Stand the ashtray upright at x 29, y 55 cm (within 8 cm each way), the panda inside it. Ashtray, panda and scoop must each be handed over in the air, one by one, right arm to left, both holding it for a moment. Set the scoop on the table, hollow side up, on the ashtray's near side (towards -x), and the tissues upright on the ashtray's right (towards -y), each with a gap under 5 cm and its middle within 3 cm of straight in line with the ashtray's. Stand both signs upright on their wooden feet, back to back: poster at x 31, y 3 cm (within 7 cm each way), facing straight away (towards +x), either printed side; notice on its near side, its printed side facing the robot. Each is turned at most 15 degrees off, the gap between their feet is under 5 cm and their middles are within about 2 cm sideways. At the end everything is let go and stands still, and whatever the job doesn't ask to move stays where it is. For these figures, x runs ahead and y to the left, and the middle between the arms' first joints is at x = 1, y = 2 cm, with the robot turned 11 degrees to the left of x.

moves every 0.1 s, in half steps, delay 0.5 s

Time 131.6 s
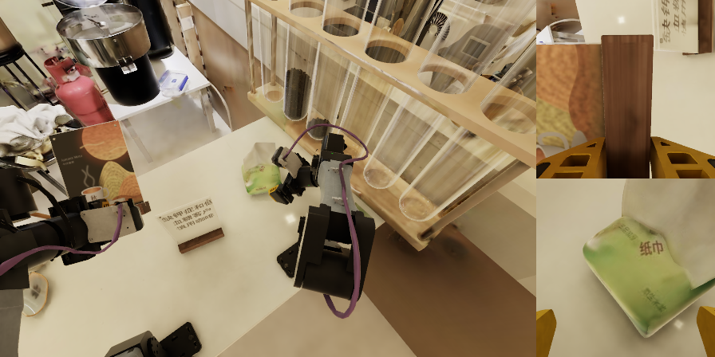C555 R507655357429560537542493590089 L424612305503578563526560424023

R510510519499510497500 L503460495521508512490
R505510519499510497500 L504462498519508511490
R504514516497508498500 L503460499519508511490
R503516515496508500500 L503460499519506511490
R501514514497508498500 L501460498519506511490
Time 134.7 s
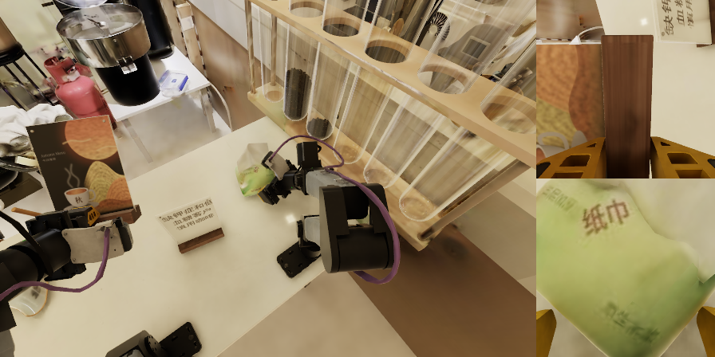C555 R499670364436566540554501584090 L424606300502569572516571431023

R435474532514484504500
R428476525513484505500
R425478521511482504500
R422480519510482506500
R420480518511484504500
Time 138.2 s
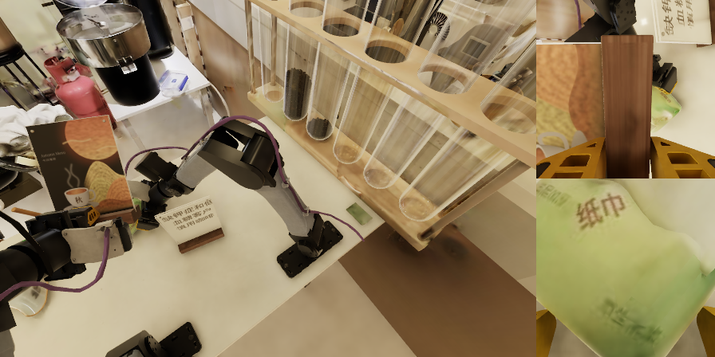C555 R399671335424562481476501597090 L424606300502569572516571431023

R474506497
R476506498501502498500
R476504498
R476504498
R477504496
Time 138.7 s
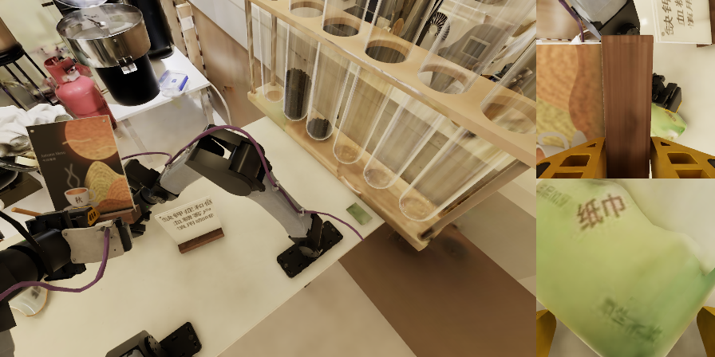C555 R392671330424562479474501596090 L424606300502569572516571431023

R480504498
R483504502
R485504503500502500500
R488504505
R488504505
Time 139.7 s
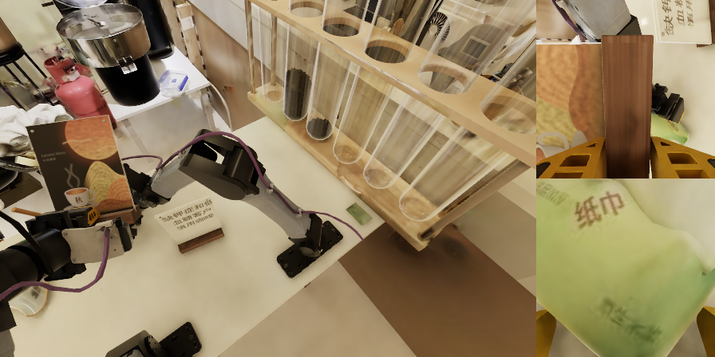C555 R387671328425562478474502596090 L424606300502569572516571431023

R495502504
R498500503
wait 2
R494500499
R490500497
R478500490
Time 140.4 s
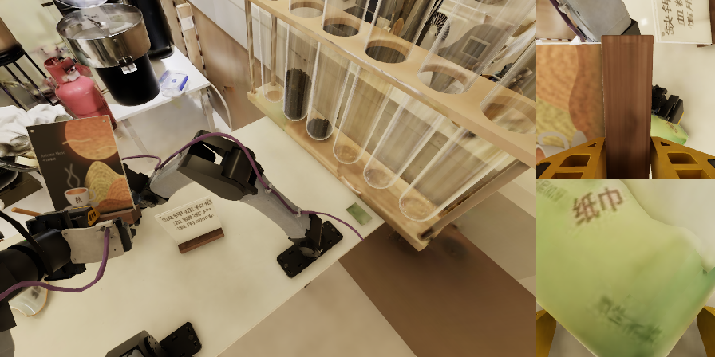C555 R386672328425562478474502596090 L424606300502569572516571431023

R471500483500498500500
R466502478
R467502476497496501500
R480502483
R490502490
R512496500
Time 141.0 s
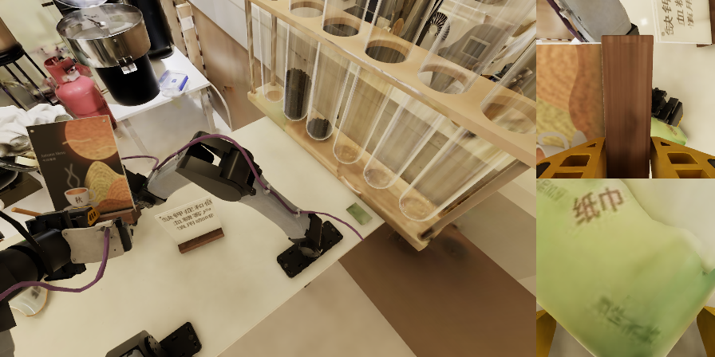C555 R382672327424562479474501597090 L424606300502569572516571431023

R525488508
R552468518497498498500
R574444527492494498500
R587394530485490503500
R585350533479486509500
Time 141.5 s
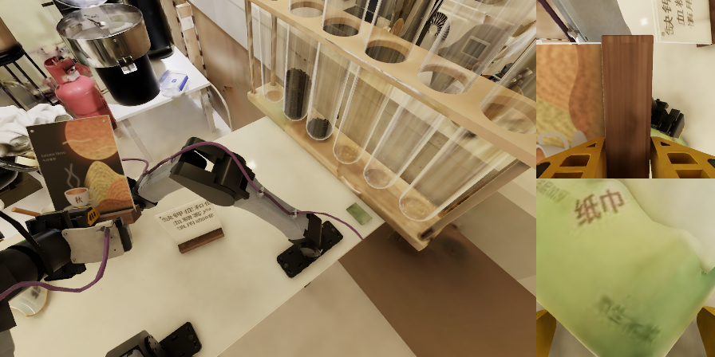C555 R378672325424561478473501596090 L424606300502569572516571431023

R563376516485486510463
R570384499478480506463
R586396492470478499480
R605386491463476497500
R613362501461478500500
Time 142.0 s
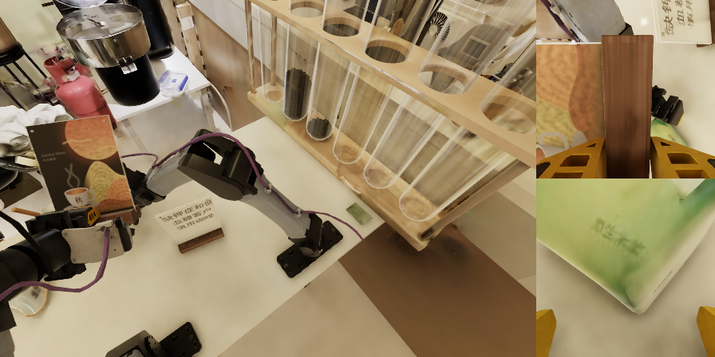C555 R388665330427563475474509596090 L424606300502569572516571431023

R585386496470480504500
R588386488469480505500
R595384488466480506500
R613368489461484507500
R589380494471488511500
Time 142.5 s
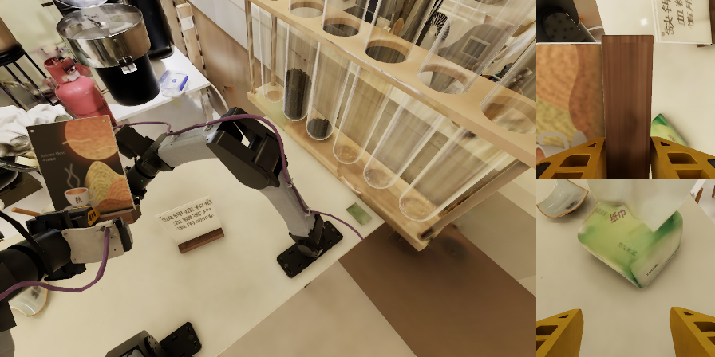C555 R400645334428557461470525592053 L424606300502569572516571431023

R591372490471488513500
R594370485467488513500
R609360484461492512500
R590384485470494512500
R581372480471496511500
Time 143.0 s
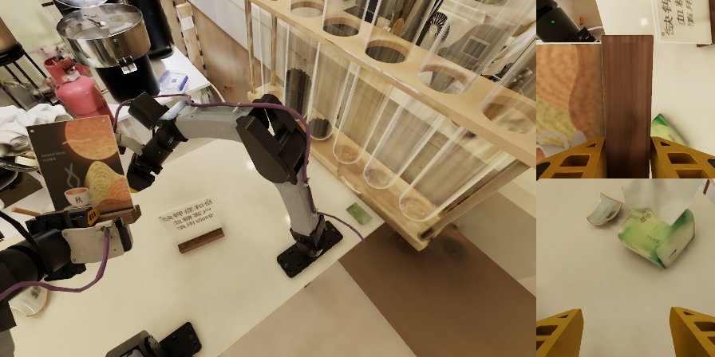C555 R413630338430550450468541586053 L424606300502569572516571431023

R573364473468498507500
R559348467468502500500
R548338465468508495500
R529356459473508491500
R514382455474508485500
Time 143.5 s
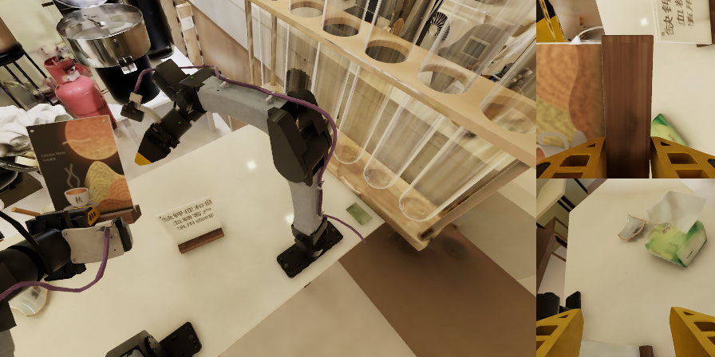C555 R427611341427539444469554578053 L424606300502569572516571431023

R507430460477506484500
R501472470481504482500
R501506487482504480500
R503510495487502486500
R508506493491500492500
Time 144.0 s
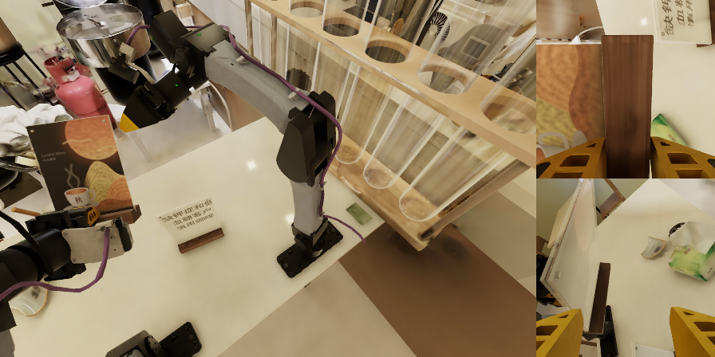C555 R431584340423532445472560575053 L424606300502569572516571431023

R510500490495498497500
R510496490
R510496490
R509496492
R507496492
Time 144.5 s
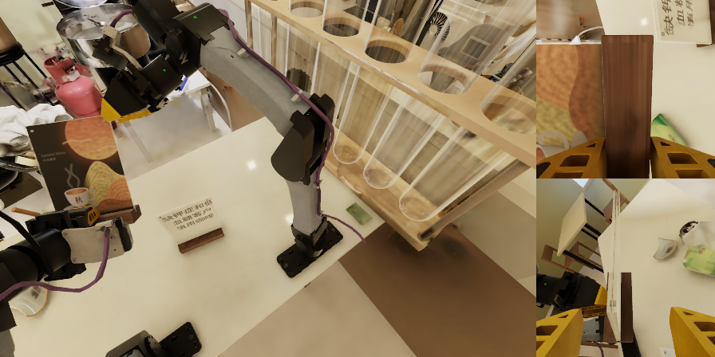C555 R430578336424533445478568570053 L424606300502569572516571431023

R506494494
R506494494
R506494494
R506494494
R505494496
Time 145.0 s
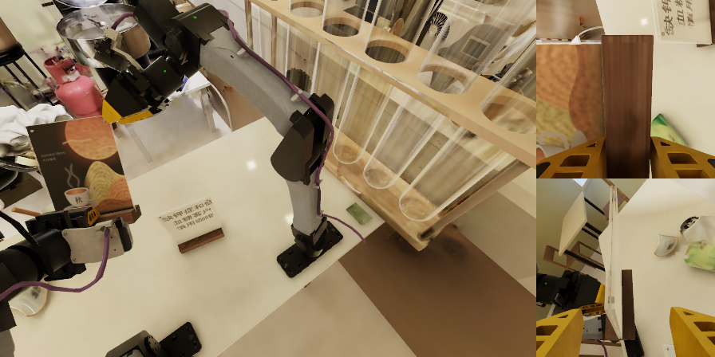C555 R431578336424534444480569570053 L424606300502569572516571431023

R505496496
R504496498
R504498498
hold
hold
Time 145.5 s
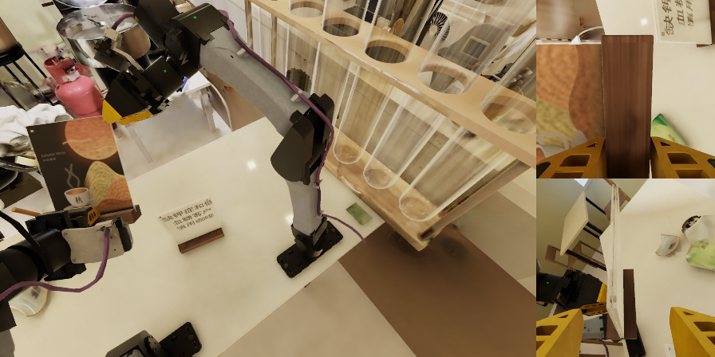C555 R431578336425533443479570569053 L424606300502569572516571431023

hold
hold
R495498501
R490496501
R481490501502500497500
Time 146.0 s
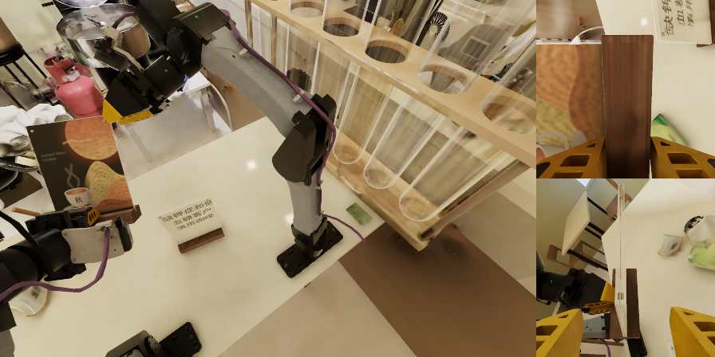C555 R431578335425533443478569569053 L424606300502569572516571431023

R472484500
R463490497501500494500
R459512499498502487500
R460524502496504484500
R468526507496506486500
R473524507498506487500
R471522506499506490500
R468524503499506490500
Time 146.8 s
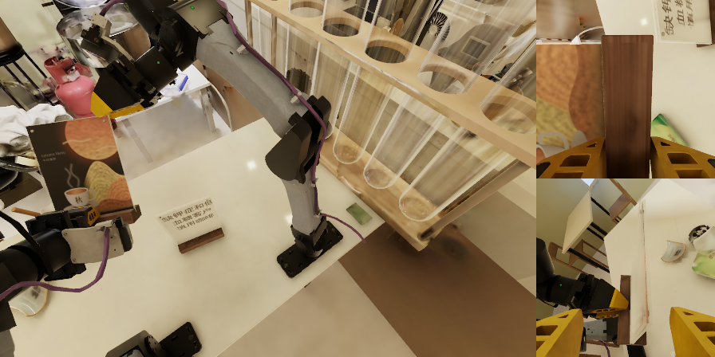C555 R429572333425532442474567570053 L424606300502569572516571431023

R467524504500506493500
R467524509501506494500
R468522511500508496500
R472516512502506497500
R476514514502506497500
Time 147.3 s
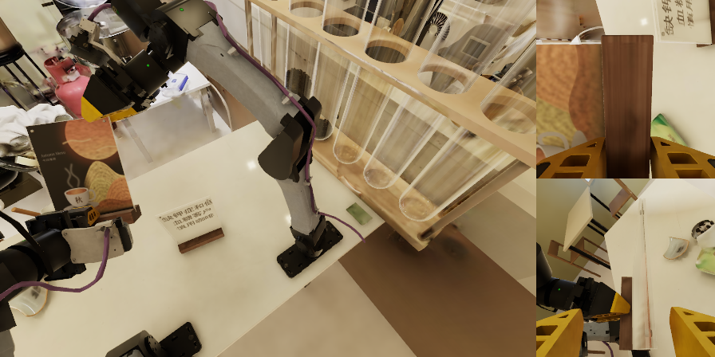C555 R426574330427534441476569568053 L424606300502569572516571431023

R480508514504506500500
R480508514504506500500
R480508514503506499500
R484508512503506499500
R486508508501504498460
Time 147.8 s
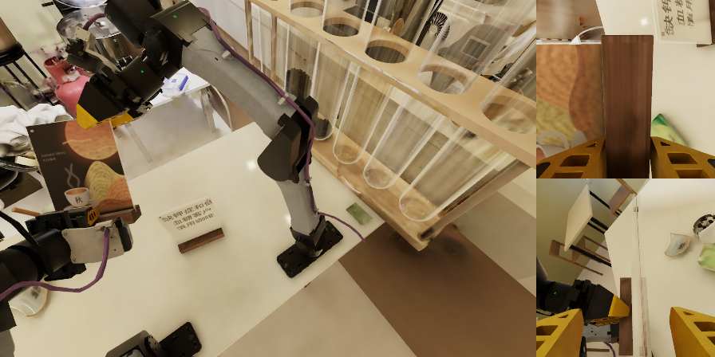C555 R424576330428534440478570567053 L424606300502569572516571431023

R490510506501502498460
R493510505499500497467
R496506500499498497486
R499500497498498499495
R502500497498500499495
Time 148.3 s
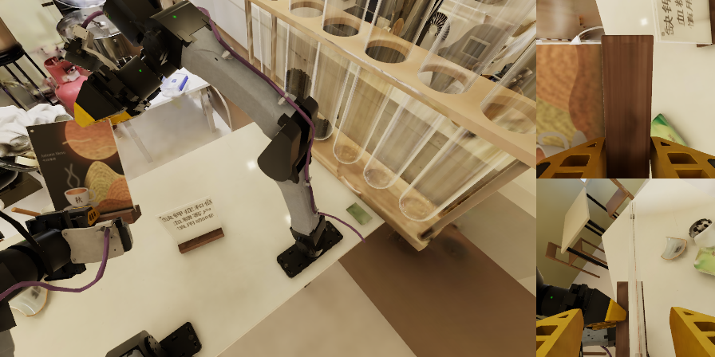C555 R423576331426535443479569569033 L424606300502569572516571431023

R504498498500500500495
R502498497
hold
R504498498
hold
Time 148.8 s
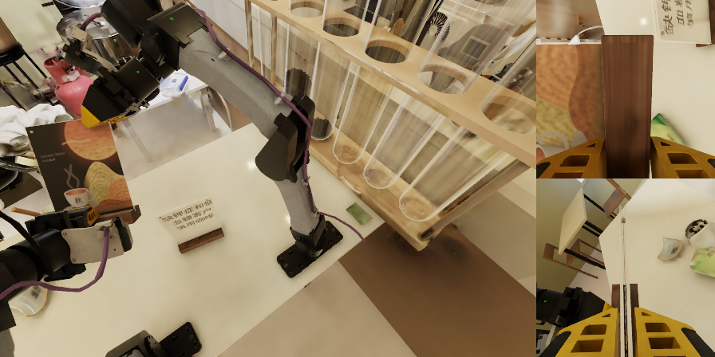C555 R422577332426536443480569569006 L424606300502570572517571431023

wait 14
R501500498 L499500502502500501523
R500500500 L499498502502500501523
R499502502 L498498499500500500520
R502492501 L503504490
R502490501 L505494480496498495500
R503490502 L506482466496498495500
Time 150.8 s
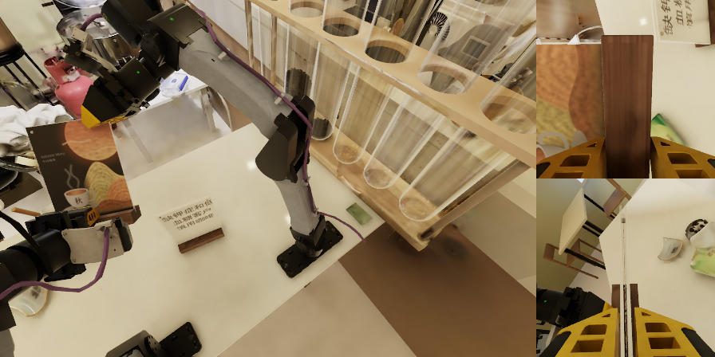C555 R422577332426536443480569569006 L424606300502570572516571431025

R509490512501498505495 L506472455496498495500
R516490523503498506495 L509468449496500495500
R526504547514500513495 L514478460495502493500
R529510565519498518495 L525506461487504486500
R522506557517498519495 L531526467482504483500
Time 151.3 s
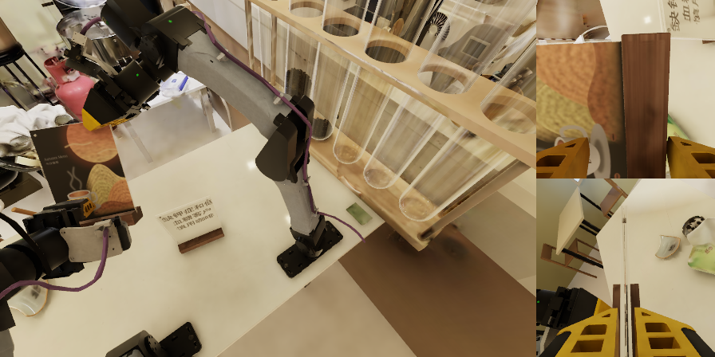C555 R421579332426537444482570570006 L423604300500568573514573433045

R525514549522496522495 L526530471482502483500
R524526542527494525495 L523528476485500482500
R524528542531492530495 L520528477485500482500
R528520539540492535495 L519526479485498482500
R532518537545492538495 L519526479484498484500
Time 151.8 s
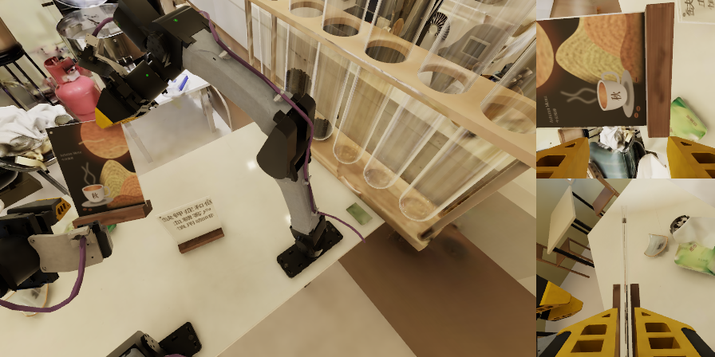C555 R424583340424541449484565575006 L421595295496563577510577437045

R532518525546490536495 L518524481486498485500
R531522514544488535495 L514522485489498487500
R531524506544486535495 L509518489490498490500
R534530501544484532495 L507512492493500492500
R522504506536488530495 L502508497496498495500
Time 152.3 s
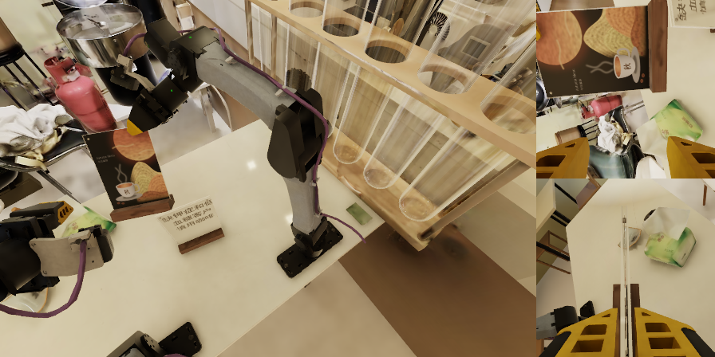C555 R429599347424546453482555582006 L422596294498565576511576436045

R521502500536486530495
R524508495537486528495
R534526485538484527495
R526512492532488525495
R521508496530488524495
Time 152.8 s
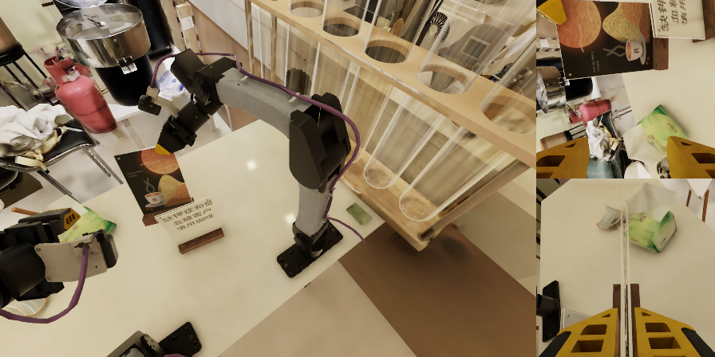C555 R437613346425550457474538589006 L424599292501569573515572432045

R513502501529488526495
R514502499527488525495
R513498501525490524495
R508492502524492523495
R504490505519494518495
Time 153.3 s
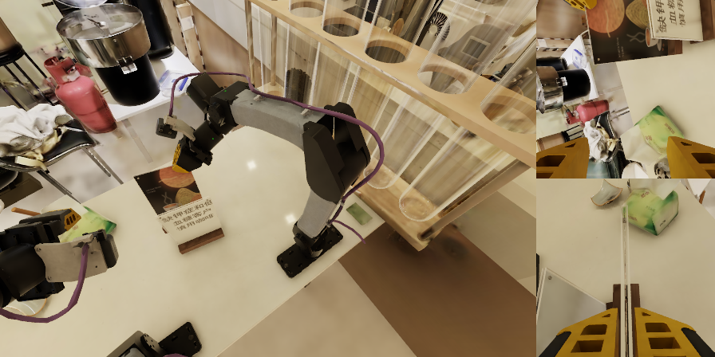C555 R444623342425553459468525591006 L424599292501569573515572432045

R502486508515494518495
R499482509517494519495
R500486507515494518495
R503490506513494517495
R503494506513494514495
